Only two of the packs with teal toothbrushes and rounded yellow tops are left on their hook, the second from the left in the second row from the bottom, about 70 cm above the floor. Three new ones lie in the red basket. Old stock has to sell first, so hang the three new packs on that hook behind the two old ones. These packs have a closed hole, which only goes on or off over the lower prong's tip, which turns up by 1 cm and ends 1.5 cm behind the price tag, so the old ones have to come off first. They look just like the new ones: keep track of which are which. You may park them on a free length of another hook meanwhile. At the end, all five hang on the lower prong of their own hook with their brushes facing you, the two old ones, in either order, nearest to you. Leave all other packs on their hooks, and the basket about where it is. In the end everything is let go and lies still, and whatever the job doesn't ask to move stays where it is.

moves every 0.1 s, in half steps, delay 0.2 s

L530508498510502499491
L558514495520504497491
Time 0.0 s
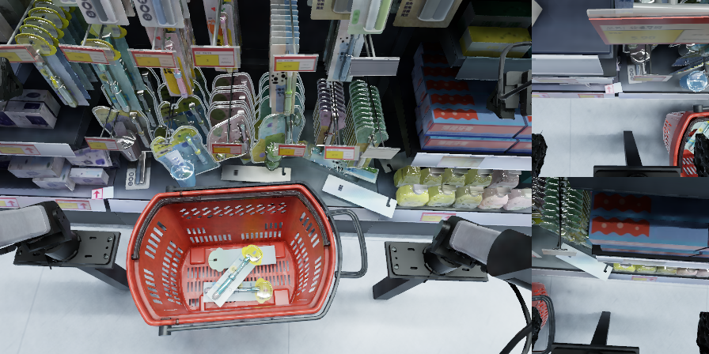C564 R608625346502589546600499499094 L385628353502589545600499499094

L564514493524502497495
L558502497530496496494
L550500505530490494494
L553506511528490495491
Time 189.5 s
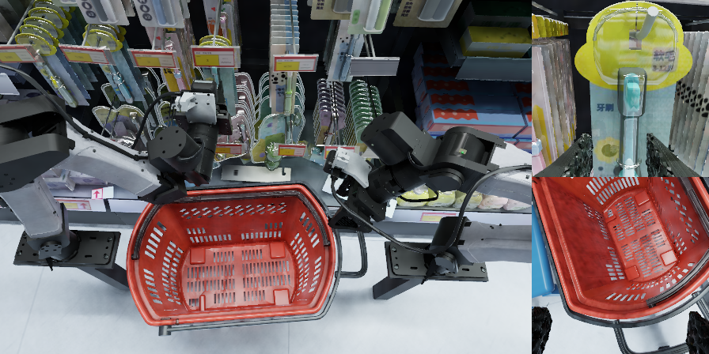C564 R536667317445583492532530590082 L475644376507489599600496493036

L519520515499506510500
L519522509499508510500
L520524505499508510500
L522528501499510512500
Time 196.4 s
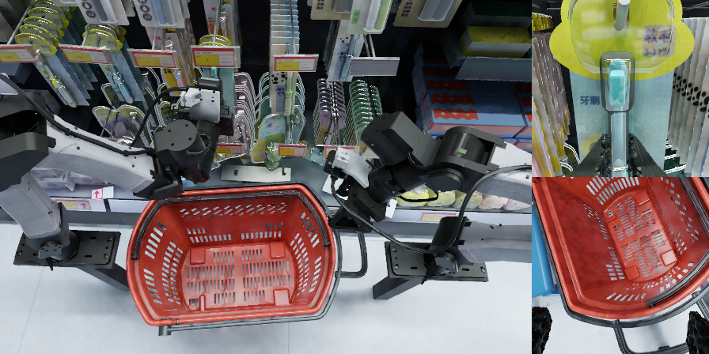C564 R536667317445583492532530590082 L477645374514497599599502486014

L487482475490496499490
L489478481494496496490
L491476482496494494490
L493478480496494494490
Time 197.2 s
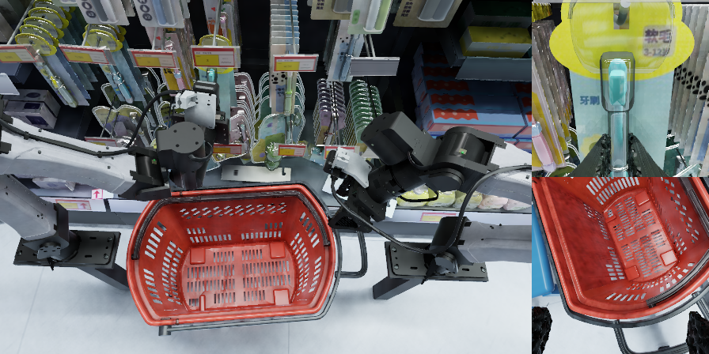C564 R536667317445583492532530590082 L476645369515504599599501485014

L493486480
L491488486500494500490
L488484495502492498490
L488480497502492494490
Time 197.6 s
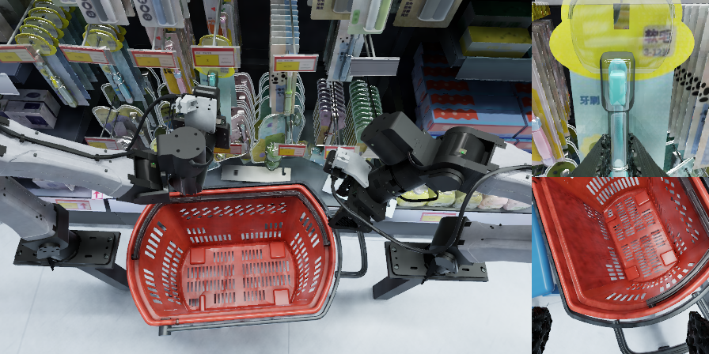C564 R536667317445583492532530590082 L477646366516505599599503484014

L488478499502492494490
L488478497502492494490
L488478497504492492490
L488476499504492492490
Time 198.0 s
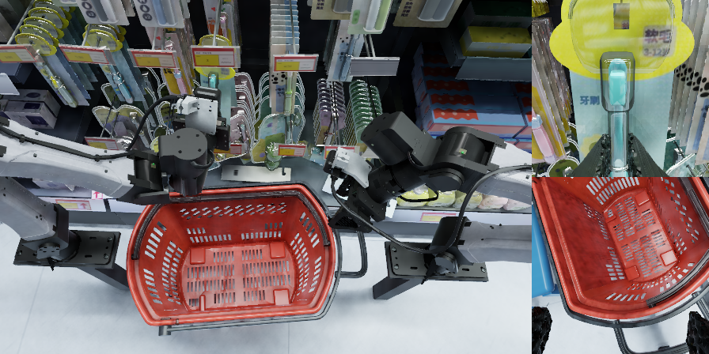C564 R536667317445583492532530590082 L476646366516506599599504484014

L488476499504492492490
L488476499504492492490
L488476499504492492490
L488476499504492492490
L490476497504494492490
L494478496502496492490
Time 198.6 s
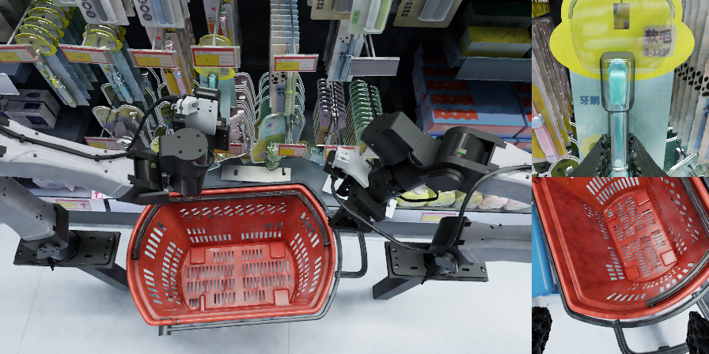C564 R536667317445583492532530590082 L476646366514505599599504485014

L498480496502498494490
L500484498
L500486498
L502486500
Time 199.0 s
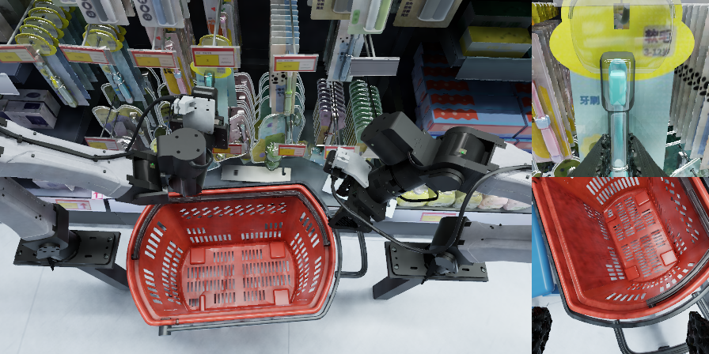C564 R536667317445583492532530590082 L475645366513505599599503487014

L502486500
L502486498
L502486500
L502486500
L502486498
L502486498
L502486500
L502486500
L500506496500502502490
L500526492498502508490
L499538490497504512490
L499548488497504516490
L497548490497502516490
L498548494497502516490
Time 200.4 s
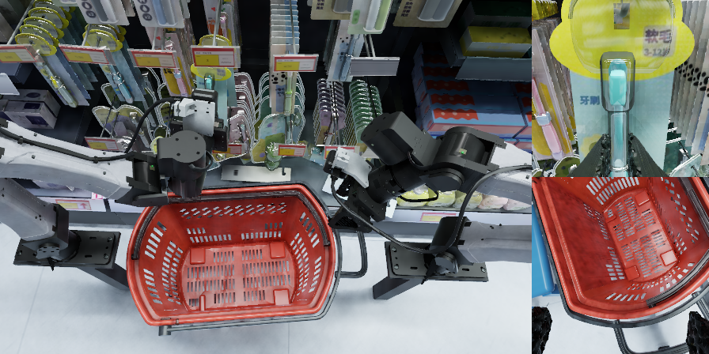C564 R536667317445583492532530590082 L474647365513505599599505486014

L487546487496504508490
L477546477496506500490
L464540468496508492490
L458522464497510484490
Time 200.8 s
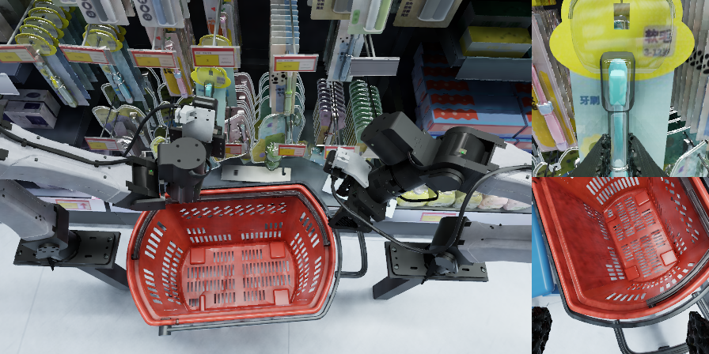C564 R536667317445583492532530590082 L473653363515507599598510485014

L440502469497508480490
L428496472499508482490
L433498478499506486490
L431502482498506492490
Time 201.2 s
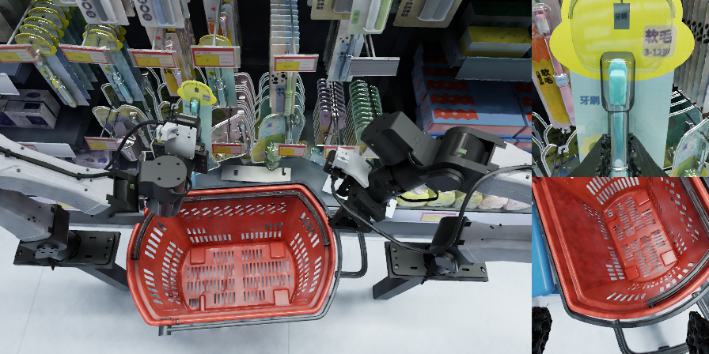C564 R536667317445583492532530590082 L463655358519508598598505481014

L427504484498506496490
L435508487498506500490
L434510494496506502490
L434512502496508506490
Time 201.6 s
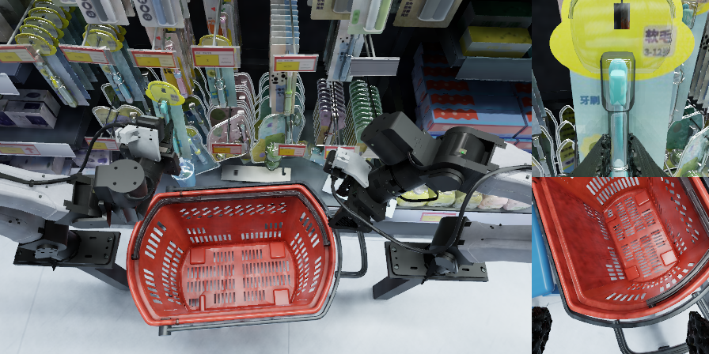C564 R536667317445583492532530590082 L449651355520505598598496480014

L450518503496506508490
L448522509496506508490
L449530511495508510490
L434536510497508510490
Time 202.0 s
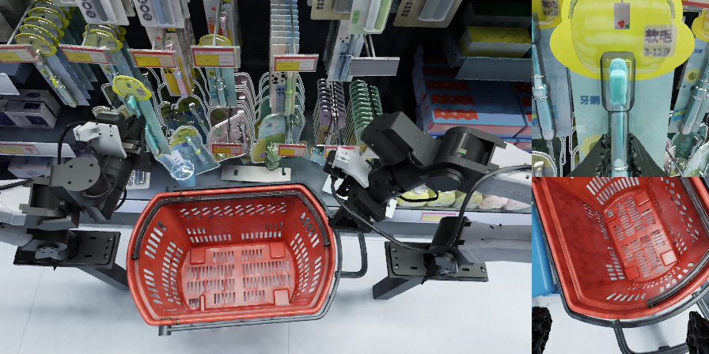C564 R536667317445583492532530590082 L439649356520503598598490480014

L438532505498510506490
L470540500497512512490
L484546507493508524490
L491542511490506529490
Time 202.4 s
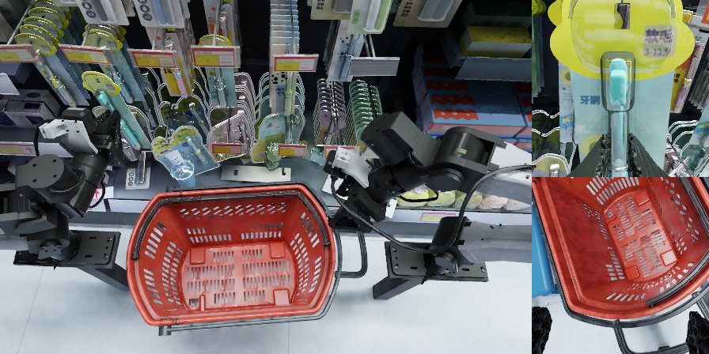C564 R536667317445583492532530590082 L427648357519499598596481482014

L485534513491500526490
L494526508493504520490
L503516510491502521490
L505510514491500519490
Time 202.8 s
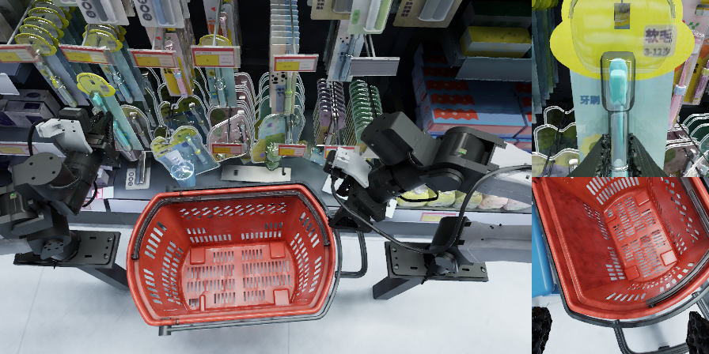C564 R536667317445583492532530590082 L424652359516504599598489484014

L507502518491498519490
L507494518493498516490
L507486518495496512490
L505486518495496512490
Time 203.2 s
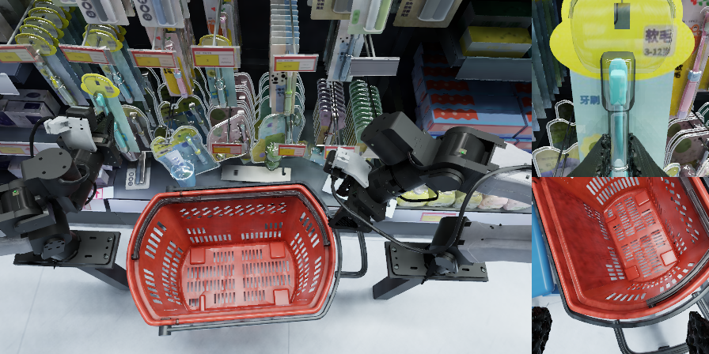C564 R536667317445583492532530590082 L423654361512509599599497488014

L505486514494498508490
L505486510
L506488506
L508490504
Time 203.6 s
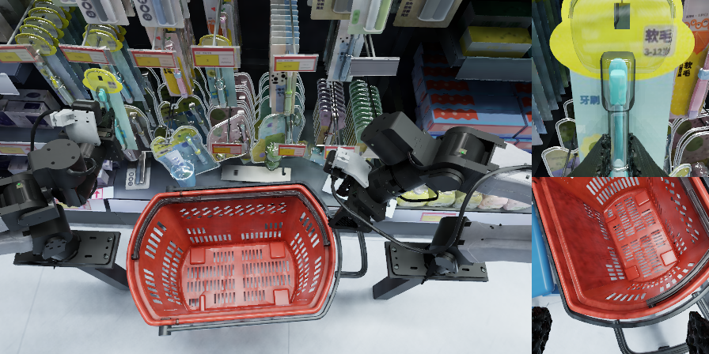C564 R536667317445583492532530590082 L423653363509512599600501491014

L508492504
L508490504
L508490504
L508490504
L508492504
L508492504
L506492502
L506494502
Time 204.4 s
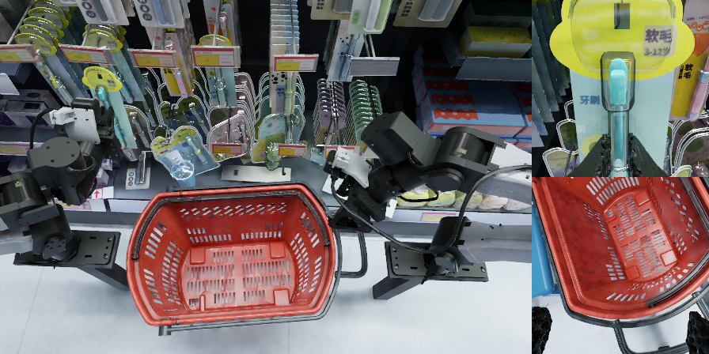C564 R536667317445583492532530590082 L423653363509512599600501491014

L504494502
L504494502
L504494502
L504494502
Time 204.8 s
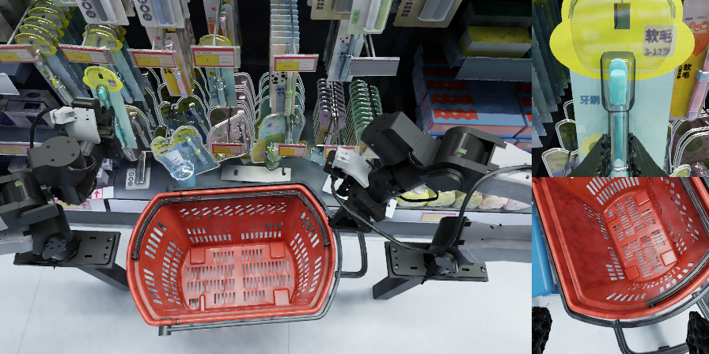C564 R536667317445583492532530590082 L423653363510512599600501490014

L504494502
L504494502
L504494502
L502498502
L502500500
hold
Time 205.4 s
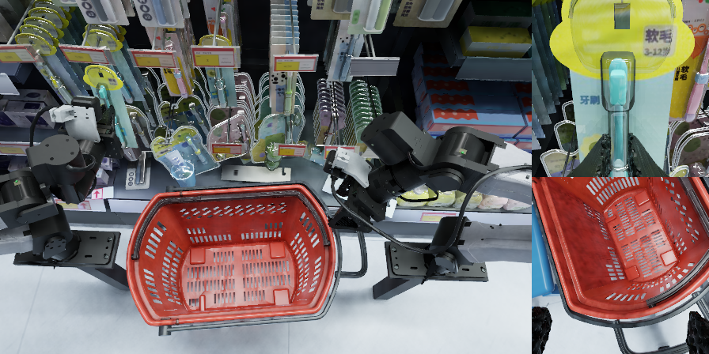C564 R536667317445583492532530590082 L424652364510512599599501490014

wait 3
L502490504
L502482506502498498490
L500474508502496496490
L496470508504496496490
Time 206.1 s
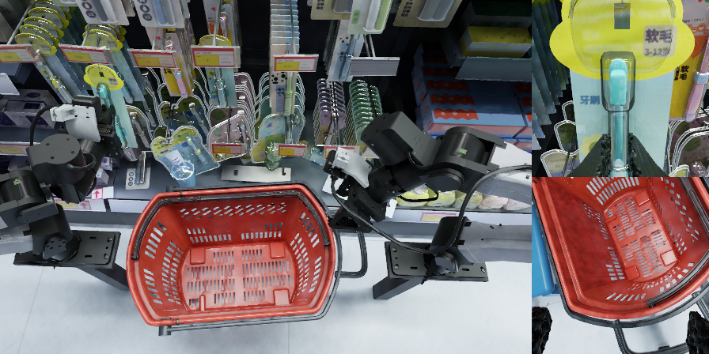C564 R536667317445583492532530590082 L424651364510513599599501489014

L493466510504494494490
L493464510504492494490
L495470510504494496490
L495478510502494498490
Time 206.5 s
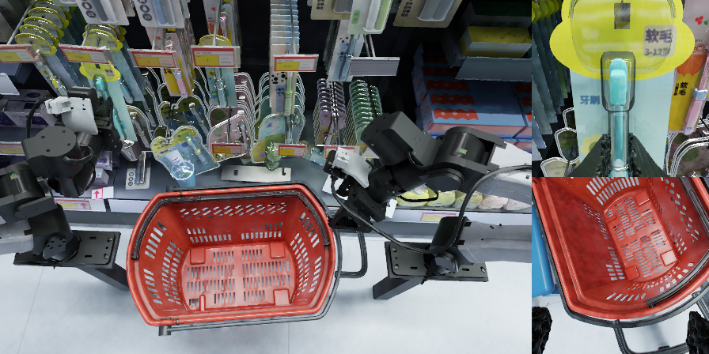C564 R536667317445583492532530590082 L424646365508511599600499492014

L490488509502494498490
L494492506
L496494502
L498496502
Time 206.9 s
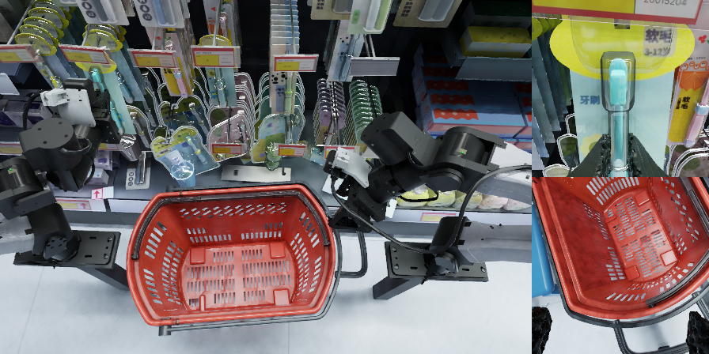C564 R536667317445583492532530590082 L424644366506511599600498494014

L498494502
L498496502
L498494502
L496494500
L496494500
L496494500
L496494502
L496494500
L498494500
L498494500
L498494500
L498496502
L498496502500498500490
L498494504
L496492506
L496496508500496502490
L496500508
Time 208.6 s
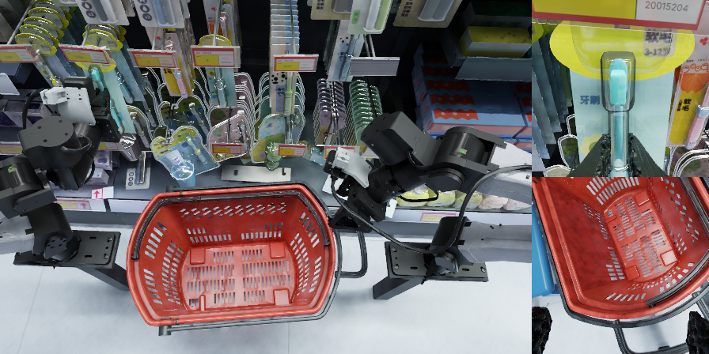C564 R536667317445583492532530590082 L423643367505510599600498495014

L500502508498496504490
L498498508
L499496510498496502490
L497498512498494502490
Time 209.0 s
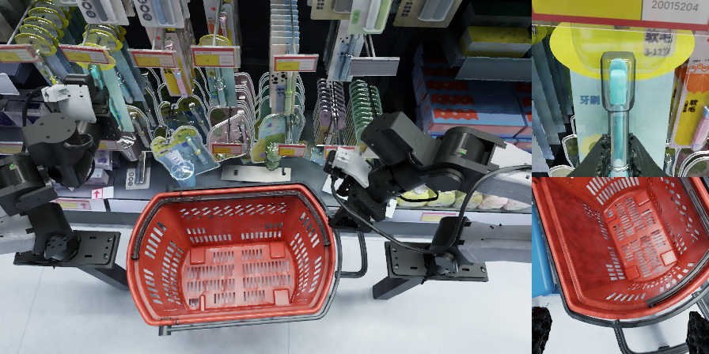C564 R536667317445583492532530590082 L423643368503512599600500496014

L498500508
L498502504
hold
hold
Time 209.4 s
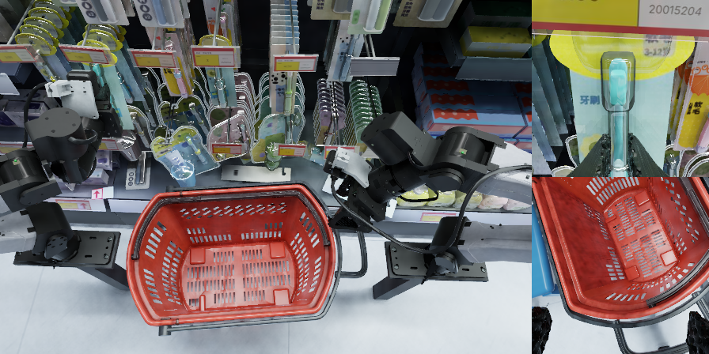C564 R536667317445583492532530590082 L423643369501513599600502498014

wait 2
L498504508504500498490
L499510516508500498490
L501516520510502499490
L505518522514502497490
L505518524516504495490
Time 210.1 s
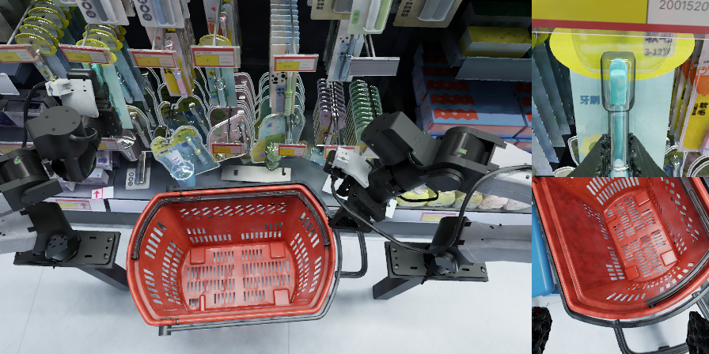C564 R536667317445583492532530590082 L422644371500512599600502500014

L505518526518504495490
L506516530520506495490
L508510532522506495490
L506510530522506497490
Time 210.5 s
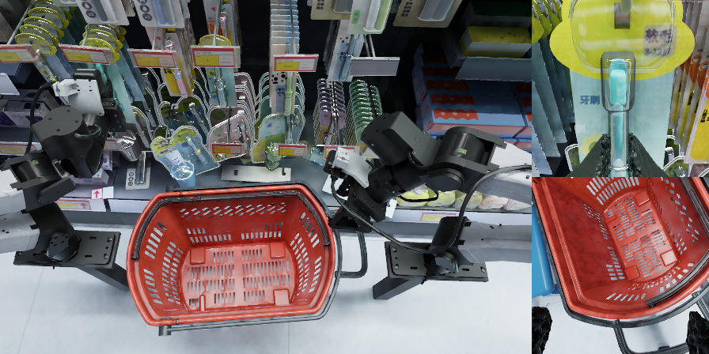C564 R536667317445583492532530590082 L422647376500506600600501500014

L505512526520506497490
L503512514516508499490
L504516502510508501490
L504516494504508504519
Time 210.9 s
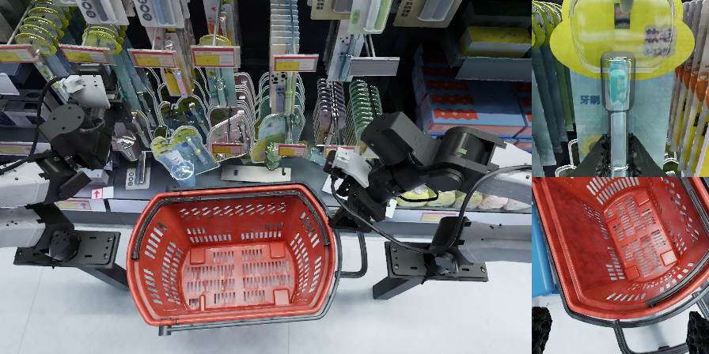C564 R536667317445583492532530590082 L423647382499497600600499501014

L502516492502506504519
L502516492500506504516
L500518492
L500520492
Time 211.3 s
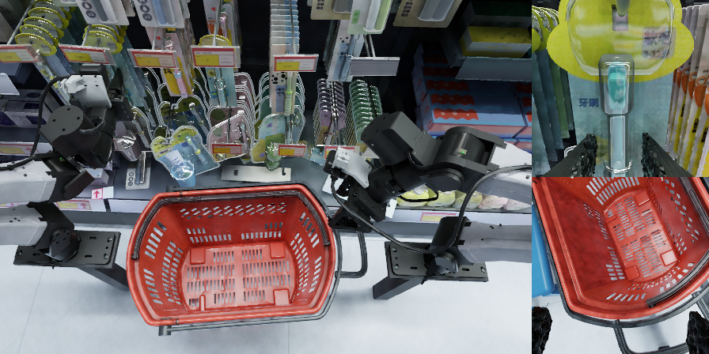C564 R536667317445583492532530590082 L423647383501495600600499499031

L499520490
L498520466494504502500
L497522440490504503500
L502524424488502503500
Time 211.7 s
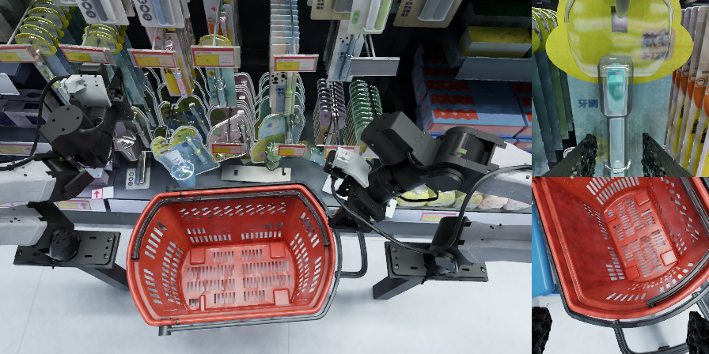C564 R536667317445583492532530590082 L423646383501495600600499499031

L504538424482500505500
L527554450479496511500
L547550471483496515500
L553534485491494511500
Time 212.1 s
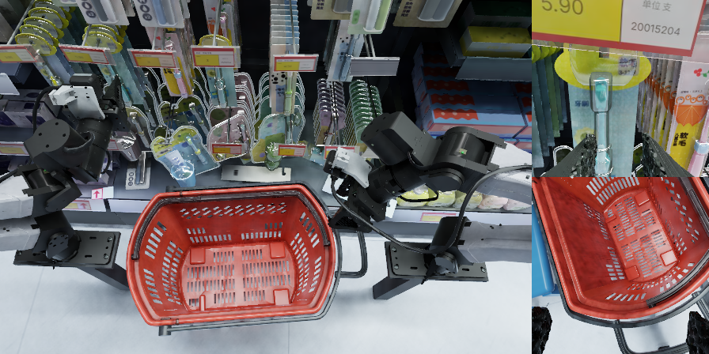C564 R536667317445583492532530590082 L427642371507494600600495492031

L561514487498496504500
L563490481506496492500
L565480479509498487500
L569480482509498487500
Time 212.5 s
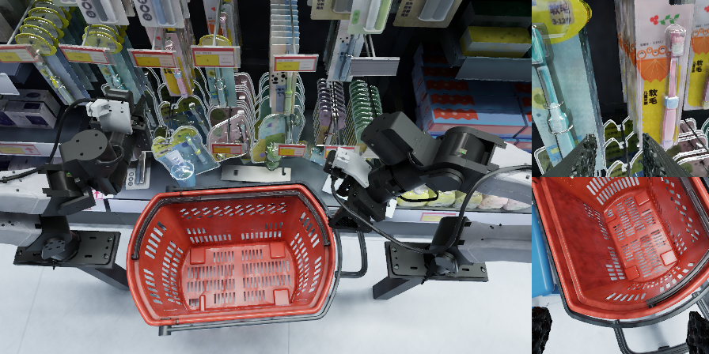C564 R536667317445583492532530590082 L440650368510502599599506490031

L569480486509498489500
L568480490509498489500
L570478494510500491506
L572480500510502493506
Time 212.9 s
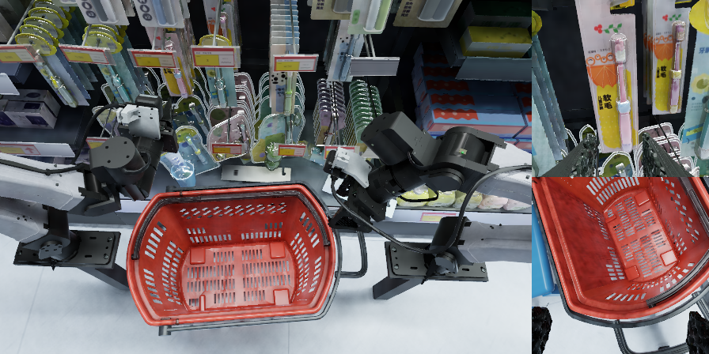C564 R536667317445583492532530590082 L453649367512499599599505488031

L576482502508504496500
L578492506508504498500
L582500506508506500500
L574508506508506502500
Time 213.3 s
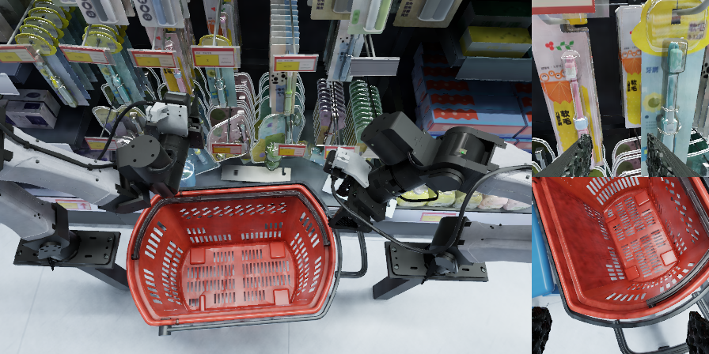C564 R536667317445583492532530590082 L466646369513495599599502488037

L553506517508500500500
L533500526506496498500
L518498535506492498500
L506500538504492498500
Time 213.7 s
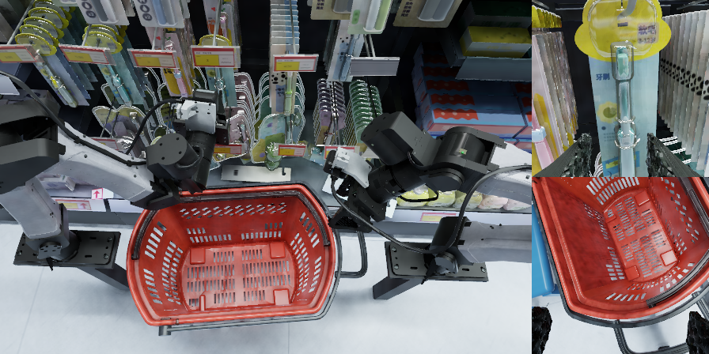C564 R536667317445583492532530590082 L476647372512492599599502488037

L502506536502492500500
L501510520
L505512516500498502500
L503514514
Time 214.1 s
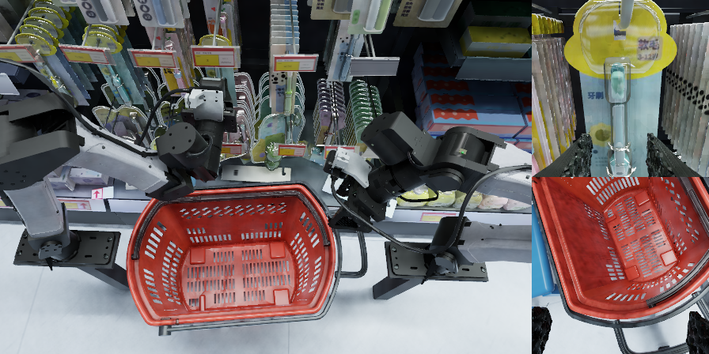C564 R536667317445583492532530590082 L477645378506490599600499494037

L503516518500498504500
L503516520500498504500
L507516518500498504500
L505516518
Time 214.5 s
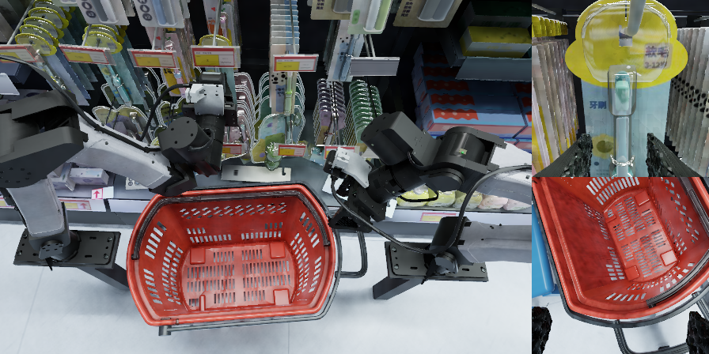C564 R536667317445583492532530590082 L476645380503490599600499497037

L505514512
L504516506
L508516502
L508516500
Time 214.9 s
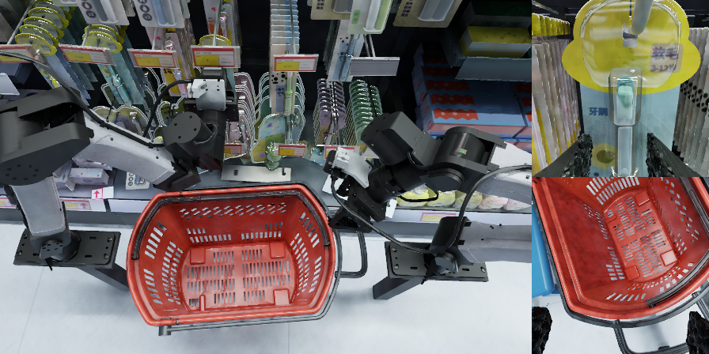C564 R536667317445583492532530590082 L476645382501489599600498499037

L508516500
L508516500
L508516500
L508516500
L508514500
L506508500
L502504498
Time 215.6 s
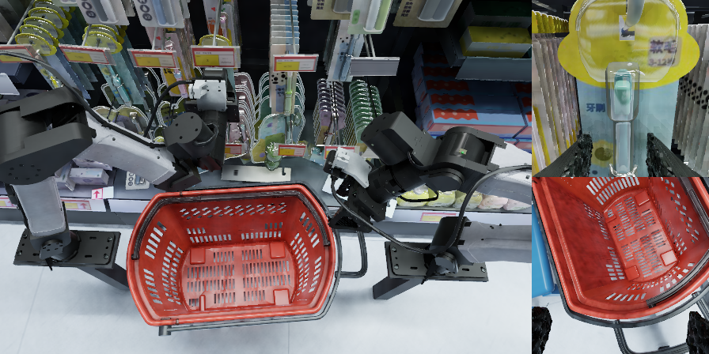C564 R536667317445583492532530590082 L477647383502490599600500498037

hold
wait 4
L500504498
L498504498
L498504498
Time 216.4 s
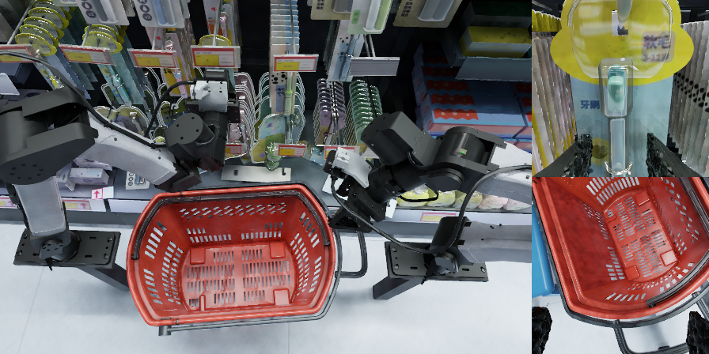C564 R536667317445583492532530590082 L477647383503489599600500497037

L498506500
L498506498500498502463
L498506498500498502463
L498506500500498502485
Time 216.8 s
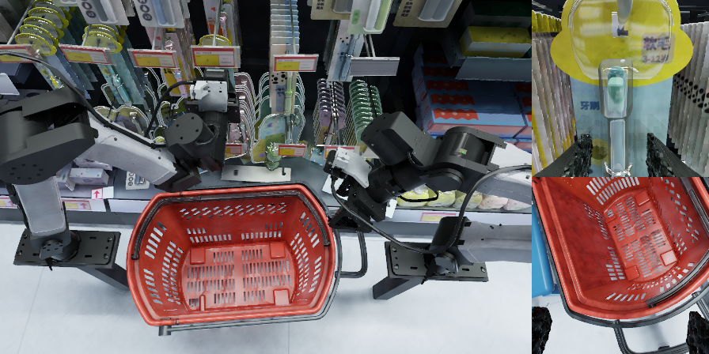C564 R536667317445583492532530590082 L477646383503489599600499497016

L498506500498498502488
L498506498498498502488
L498506498498498502488
L497504486494502502490
